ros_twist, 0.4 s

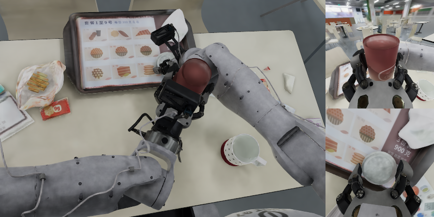R 580 -4 17, 43 25 -87, 51 -86 0, 98. L 407 14 303, 87 -50 6, -50 -87 0, 79. Camera 181 200 838, 27 -20 -94, -10 -98 18

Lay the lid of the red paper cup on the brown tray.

right_twist: {linear: {x: 0.000, y: 0.000, z: 0.000}, angular: {x: 0.00, y: 0.00, z: 0.00}}
right_gripper: {position: 0.120}
left_twist: {linear: {x: 0.000, y: 0.000, z: 0.000}, angular: {x: 0.00, y: 0.00, z: 0.00}}
left_gripper: {position: 0.038}
